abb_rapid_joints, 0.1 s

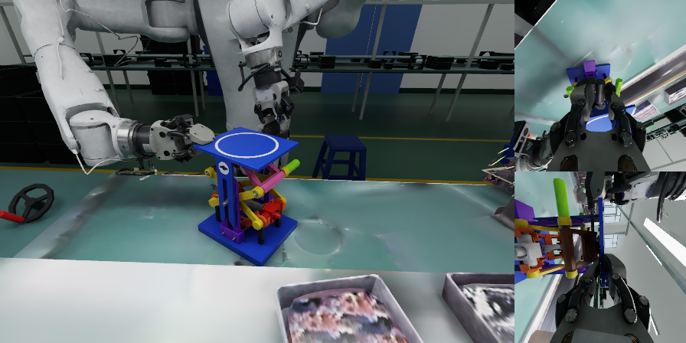R joints -165 42 127 -94 -88 47 -40, 396 -73 212, 12 99 2, 0 -2 100, 6. L joints -37 -78 28 -112 146 -50 62, 318 68 195, 12 22 -97, 57 78 25, 16. Camera 844 18 394, -87 0 -49, 0 100 0
T_ROB_R: MoveAbsJ [-164.9,41.6,127.0,-93.9,-88.4,47.1,-39.7], vmax, fine, tool0;
T_ROB_R: g_MoveTo 6.3;
T_ROB_L: MoveAbsJ [-37.3,-77.5,28.0,-111.5,145.7,-49.7,61.6], vmax, fine, tool0;
T_ROB_L: g_MoveTo 15.6;

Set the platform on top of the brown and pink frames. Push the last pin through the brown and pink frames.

T_ROB_R: MoveAbsJ [-164.9,41.6,127.0,-93.9,-88.4,47.1,-39.6], vmax, fine, tool0;
T_ROB_R: g_MoveTo 0.0;
T_ROB_L: MoveAbsJ [-37.3,-77.9,28.1,-110.7,145.6,-49.3,61.9], vmax, fine, tool0;
T_ROB_L: g_MoveTo 0.0;
